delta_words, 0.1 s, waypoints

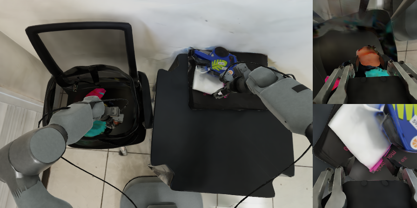R 342 877 256, -11 98 14, 81 1 58, 82. L -191 1042 121, 13 99 -6, -5 -5 -100, 51. Camera 894, 3 98 21, 100 -3 0

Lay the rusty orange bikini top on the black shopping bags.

R left 2 down 2 tipaway 0 open 1 L right 0 close 4
